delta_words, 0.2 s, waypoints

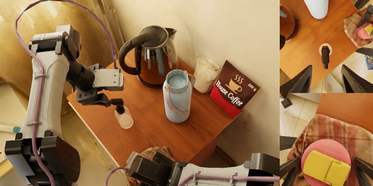R -86 834 152, -39 89 23, 52 1 85, 89. L -183 646 348, 37 93 -2, -1 -1 -100, 47. Camera 862, -12 87 47, 99 13 0

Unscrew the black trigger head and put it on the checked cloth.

R right 1 up 14 near 3 tipaway 0 open 1 L right 0 close 1
